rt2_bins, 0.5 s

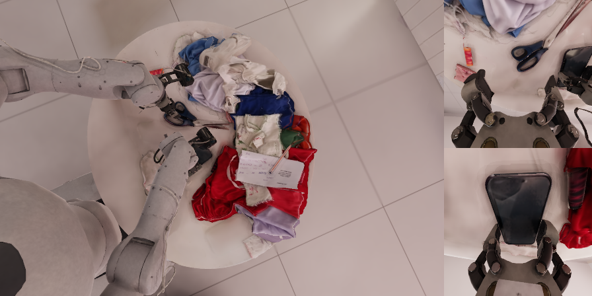R 325 109 14, 0 0 -100, 21 -98 0, 81. L 358 309 112, 18 2 -98, 9 -100 0, 110. Camera 395 -33 1107, 6 12 -99, 90 -43 0

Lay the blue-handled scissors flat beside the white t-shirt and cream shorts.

0 128 129 123 128 128 127 41 128 128 128 128 128 128 22
